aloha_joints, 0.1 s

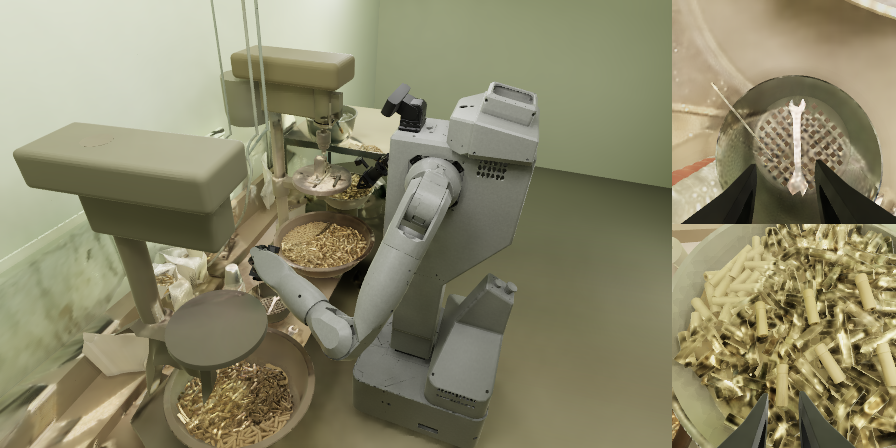R joints 50 -56 -28 129 -76 -37 -28, 406 -454 274, 68 -5 -73, -7 -100 0, 20. L joints 17 38 -31 -97 -20 31 68, 550 163 157, 18 -43 -89, -98 -15 -13, 38. Camera -145 1185 1240, 31 -76 -56, -93 -38 0
[0.289, 0.659, -0.539, -1.699, -0.353, 0.537, 1.180, 0.42, 0.878, -0.981, -0.486, 2.244, -1.335, -0.637, -0.495, 0.22]

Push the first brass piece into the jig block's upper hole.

[0.289, 0.659, -0.539, -1.699, -0.353, 0.537, 1.180, 0.42, 0.925, -0.842, -0.491, 2.275, -1.106, -0.484, -0.370, 0.22]
